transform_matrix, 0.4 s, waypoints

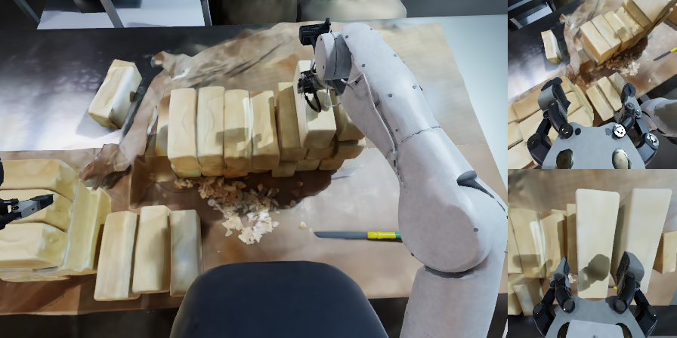R 648 -182 321, 45 -1 -89, 7 -100 5, 92. L 353 381 464, 68 -40 -61, -51 -86 0, 99. Camera 168 1 922, 39 -2 -92, -4 -100 0
right matrix: 0.888 0.072 0.454 0.648 0.088 -0.996 -0.015 -0.182 0.451 0.053 -0.891 0.321; gripper: 0.092
left matrix: 0.528 -0.509 0.680 0.353 -0.314 -0.861 -0.401 0.381 0.790 -0.001 -0.614 0.464; gripper: 0.099

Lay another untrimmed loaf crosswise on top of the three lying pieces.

right matrix: 0.888 0.080 0.452 0.662 0.091 -0.996 -0.003 -0.184 0.450 0.044 -0.892 0.280; gripper: 0.091
left matrix: 0.528 -0.509 0.680 0.353 -0.313 -0.861 -0.401 0.381 0.789 -0.001 -0.614 0.464; gripper: 0.098
